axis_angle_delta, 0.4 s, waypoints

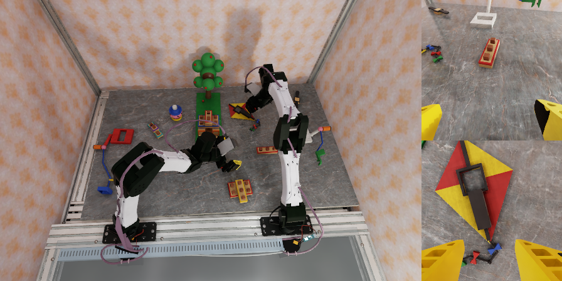R 537 -246 79, 22 19 -96, 55 -83 -3, 51. L 289 -122 79, 25 -86 -44, -96 -28 -1, 92. Camera -175 4 956, 52 -3 -85, -5 -100 0

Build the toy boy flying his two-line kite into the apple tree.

right position: 1.0 1.8 -0.2; rotation: 0.04 -0.26 0.97 13.9; gripper: 5.0
left position: 0.0 0.0 0.0; gripper: 9.3
